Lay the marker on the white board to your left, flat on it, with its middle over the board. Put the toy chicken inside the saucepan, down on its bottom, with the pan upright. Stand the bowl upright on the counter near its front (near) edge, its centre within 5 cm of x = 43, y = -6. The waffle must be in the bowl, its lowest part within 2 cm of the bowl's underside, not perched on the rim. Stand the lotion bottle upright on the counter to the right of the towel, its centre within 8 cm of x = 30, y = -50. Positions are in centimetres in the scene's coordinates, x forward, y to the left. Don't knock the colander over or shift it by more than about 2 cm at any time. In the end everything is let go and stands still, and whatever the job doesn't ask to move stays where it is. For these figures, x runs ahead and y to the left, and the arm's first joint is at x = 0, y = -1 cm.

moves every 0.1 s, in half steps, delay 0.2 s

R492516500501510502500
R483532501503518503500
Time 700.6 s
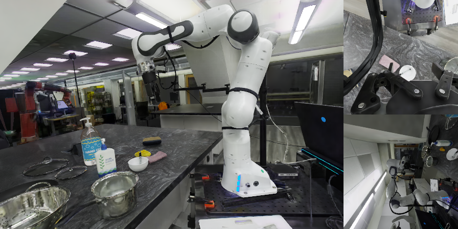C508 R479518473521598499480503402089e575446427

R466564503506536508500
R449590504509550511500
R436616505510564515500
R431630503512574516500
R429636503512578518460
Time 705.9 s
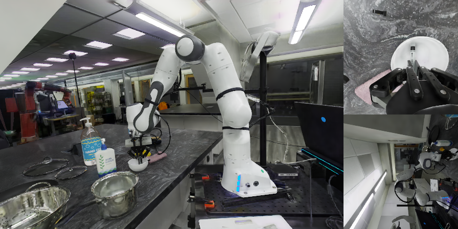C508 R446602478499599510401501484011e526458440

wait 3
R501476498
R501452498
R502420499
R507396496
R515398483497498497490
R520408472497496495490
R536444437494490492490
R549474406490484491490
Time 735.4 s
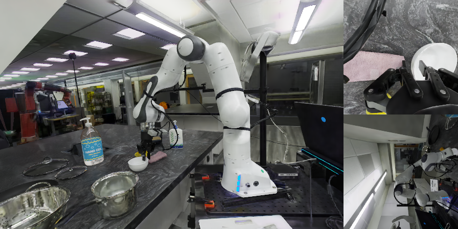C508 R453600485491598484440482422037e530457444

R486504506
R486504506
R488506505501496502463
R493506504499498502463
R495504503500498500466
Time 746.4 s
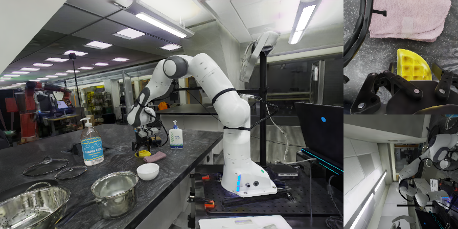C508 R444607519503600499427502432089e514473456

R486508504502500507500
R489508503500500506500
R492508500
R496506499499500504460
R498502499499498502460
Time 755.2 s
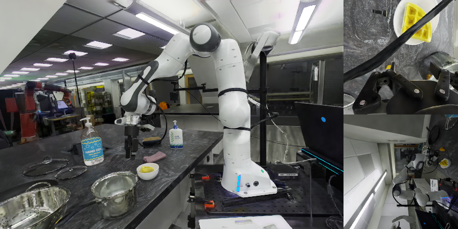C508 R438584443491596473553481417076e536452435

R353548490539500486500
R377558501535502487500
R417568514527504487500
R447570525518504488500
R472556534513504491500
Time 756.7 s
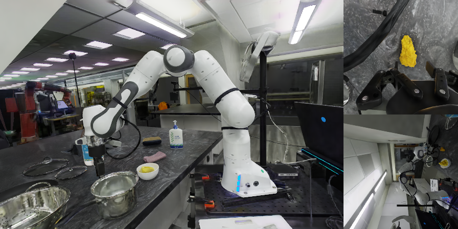C508 R406599435499600499555500416067e508471433

hold
hold
hold
hold
hold
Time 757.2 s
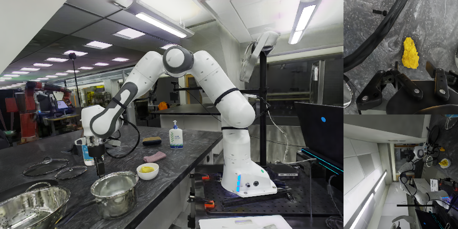C508 R406599436500600501554500416067e507472432

R500516500
R500534500
R498548499
R496556499
R490548497
R486536498498500506500
R486520498498502506500
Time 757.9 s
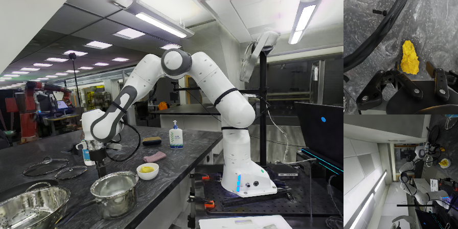C508 R408605436503600501554499416067e505474433

R485508500498502508500
R485502500498500508500
R486500498498500508500
R488502499498500506500
R490502499498500506500
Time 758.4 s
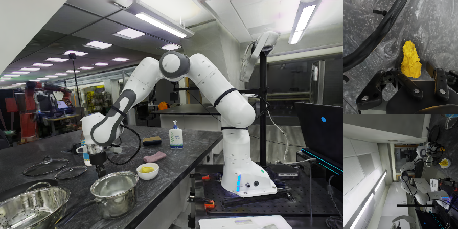C508 R407609436503600500554499416067e503476433

R492502498
R496502499
R498502499499500502460
R502502499498500501460
R502500499498500499460
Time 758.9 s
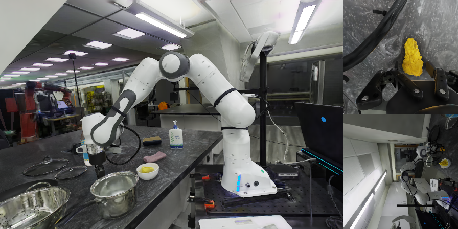C508 R406609436501600500554500416066e503476433

R504500499498500499460
R504500499498500499460
R504500499498500499460
R504500499498500499460
R505500497
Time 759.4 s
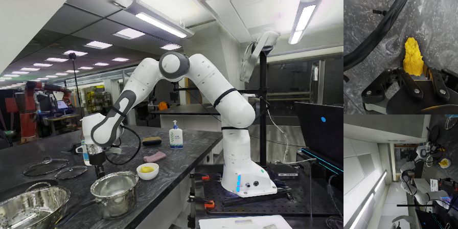C508 R405609436500600500554500416046e503476433

R505500497
R505500497
R505500497
R508476494
R509452490
R518404480
R529360471
R548330453
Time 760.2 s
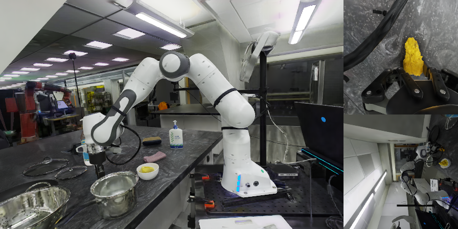C508 R405607435500600499554499416046e505474433

R566320442
R592350416
R611384398503504497490
R624432383504504495490
R629462378505504495490
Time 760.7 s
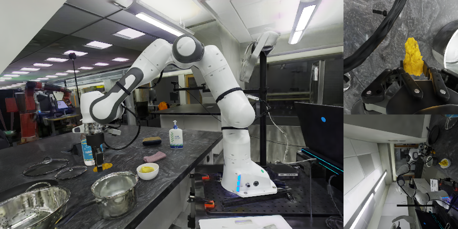C508 R411582425499600498555499417046e518462429

R619480392505506497490
R605486405504506499490
R578496430503506503490
R558506448501506502490
R536510468501506504490
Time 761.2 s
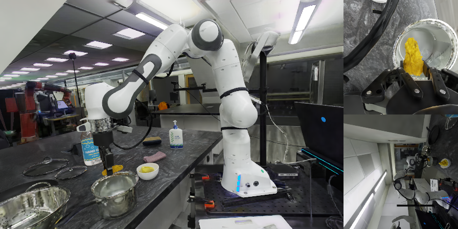C508 R431577403502600499556498417046e532453423

R519510483501506504490
R507502491501506504490
R500494494501506502490
R495488495501506502490
R493486494501506502490
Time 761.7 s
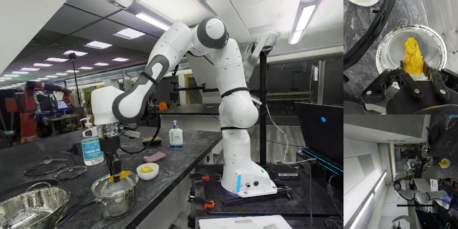C508 R438581398502600499556498417046e535452421

R493486494501504502490
R493486494501504502490
R493486494
R493488496
R494492500
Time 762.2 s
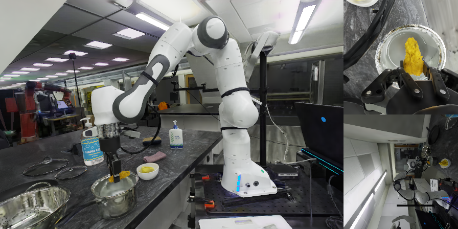C508 R438581398501600499555498416046e536451421

R495496503
R496500505
R499502504
R499502502
R499502502
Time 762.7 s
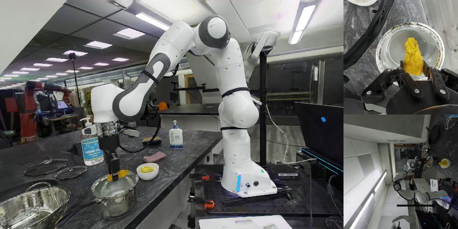C508 R438579397500600499554499416046e536451421

hold
hold
hold
hold
hold
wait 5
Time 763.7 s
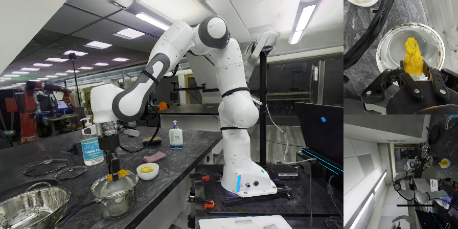C508 R438579397501600500554499416046e536451421

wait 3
R502522501
R502544501
R504578501
R501604498
R501616498498502506490
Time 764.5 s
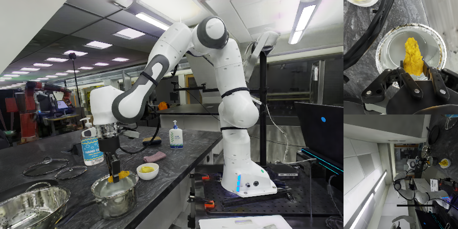C508 R438582398502600500554499416046e534452421

R501616496498504506490
R502598494498504506490
R500580494498504506490
R498554493498504506490
R495536495498504508490
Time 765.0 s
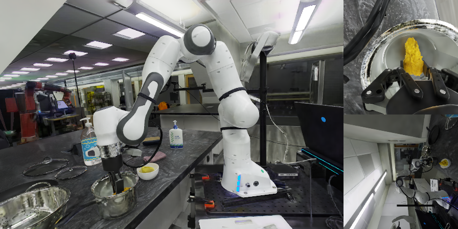C508 R439601398503600501555499416046e523458421

R493518494498504508490
R493506494500504508490
R495500495500504506490
R495500495498502506490
R495500495498502506490
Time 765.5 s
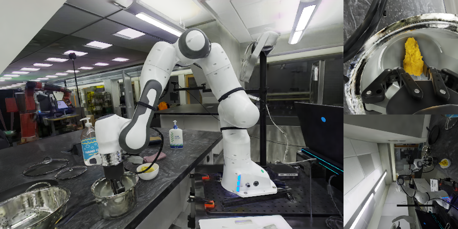C508 R439607398503600501555499416046e519461421

R495498495498502506490
R497500497498502506514
R501500498499502504512
R504502499499502502512
R506502502500502500506
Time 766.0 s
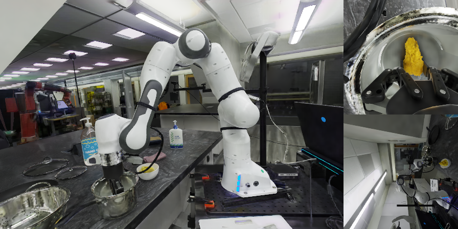C508 R438607398501600500554500416049e519461421

R504500501
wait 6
R500474500
R500452500
R502410501
R508374500
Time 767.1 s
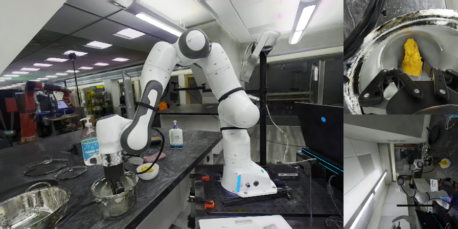C508 R438607398500600500553500415058e520460421

R513350497
R516338494
R518350495497498495500
R518368497495496495500
R516396496495496495500
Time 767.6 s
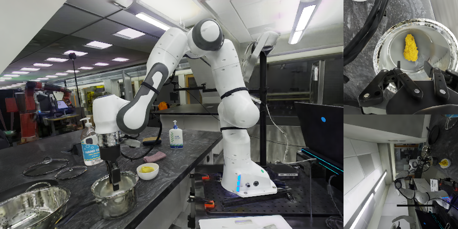C508 R436586398498600502552503415058e532453421

R514418496496496493500
R512444493494496492500
R511460491494496492500
R511476491494496492500
R509486490494496492500
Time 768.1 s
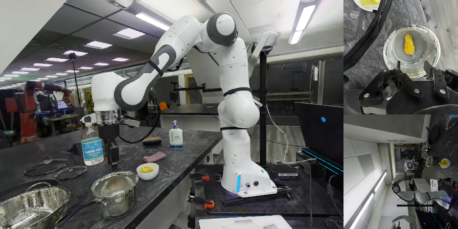C508 R437568399497600503552504415058e544449421

R509490490494496492500
R509492490494496492500
R509492490494496492500
R509492490494496492500
R504492493495496495500
R501494496
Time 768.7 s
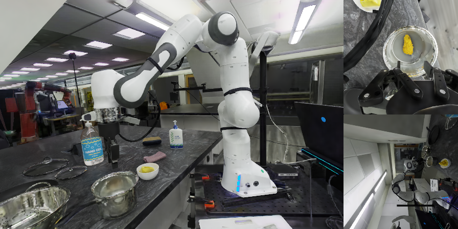C508 R438567398498600502552503415058e545448421

hold
hold
hold
hold
hold
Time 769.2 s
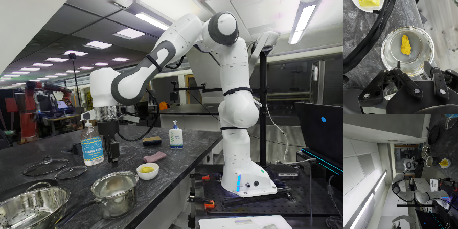C508 R439566397500600500554500416058e545448421

hold
hold
hold
hold
hold
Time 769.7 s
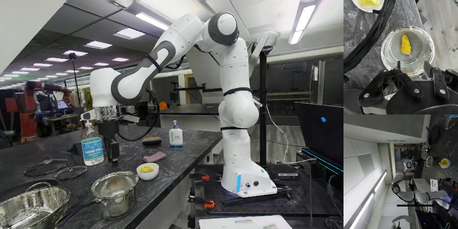C508 R439566397500600500554500416058e545448421

hold
hold
hold
hold
hold
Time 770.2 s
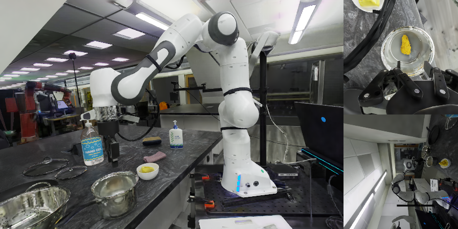C508 R439566397500600500554500416058e545448421

done
